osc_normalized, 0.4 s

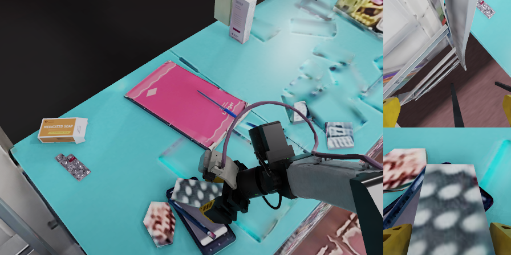R 408 -90 23, 15 76 -63, 96 -25 -7, 71. L 273 351 307, 43 -1 -90, -1 -100 1, 94. Camera 68 -33 698, 61 -4 -79, -7 -100 0

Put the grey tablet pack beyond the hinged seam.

[0.168, -0.152, 0.301, 0.035, -0.131, -0.177, -0.36, 0.000, 0.000, 0.000, 0.000, 0.000, 0.000, -1.00]
